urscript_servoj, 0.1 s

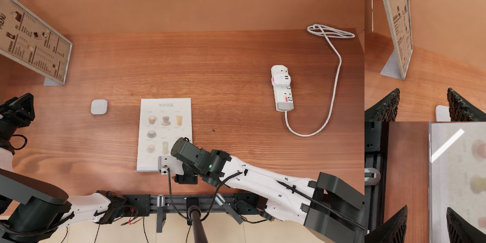R joints 61 86 42 -19 -18 -24, 115 56 60, -6 53 -85, 100 -1 -7, 44. L joints 59 95 59 0 59 12, 332 528 209, 95 -8 -29, 2 -95 32, 54. Camera 68 25 777, 30 1 -95, -2 -100 -1
servoj([1.0649, 1.4985, 0.7265, -0.3272, -0.3060, -0.4142]) # right
rq_move(123) # right
servoj([1.0257, 1.6647, 1.0354, -0.0005, 1.0356, 0.2181]) # left
rq_move(94) # left

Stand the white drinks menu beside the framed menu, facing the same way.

servoj([1.0654, 1.4988, 0.7337, -0.3278, -0.3059, -0.4100]) # right
rq_move(127) # right
rq_move(93) # left
